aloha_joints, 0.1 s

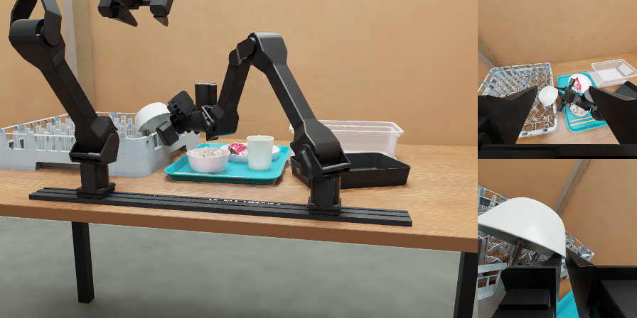R joints 49 130 68 61 -2 -29, 391 205 130, 64 77 -3, 69 -55 48, 3. L joints -10 55 87 -66 -1 0, 243 206 390, 82 -13 -56, -16 -99 -1, 85. Camera -877 -260 319, 95 20 -23, 21 -98 0
[-0.174, 0.961, 1.511, -1.144, -0.018, 0.002, 0.99, 0.847, 2.278, 1.181, 1.063, -0.032, -0.501, 0.04]

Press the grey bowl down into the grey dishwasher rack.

[-0.174, 0.961, 1.511, -1.144, -0.018, 0.002, 1.00, 0.849, 2.217, 1.190, 0.991, -0.033, -0.502, 0.00]
